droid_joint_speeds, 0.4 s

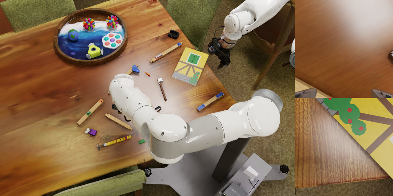R joints 38 -41 -49 -129 95 56 -5, 334 -149 127, 17 4 -99, 91 -38 14, 81. L joints -28 -26 50 -90 -61 43 -41, 431 336 89, 11 -17 -98, -74 -68 3, 43. Camera -33 693 1204, 36 -36 -86, -71 -70 0

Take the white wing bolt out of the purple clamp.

[0.00, 0.00, 0.00, 0.00, 0.00, 0.00, 0.00, 0.00, 0.07, 0.12, -0.10, -0.02, -0.28, 0.23, 0.41, 0.48]
